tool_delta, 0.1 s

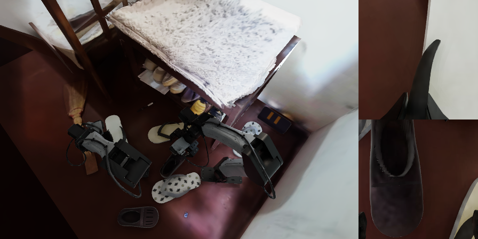R 13 782 256, -46 86 -23, -72 -21 66, 98. L -361 818 311, -6 91 42, 92 -11 37, 15. Camera 871, 2 88 47, 100 -2 0

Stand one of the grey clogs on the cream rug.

R500485508505503503501 L500500500500500500485
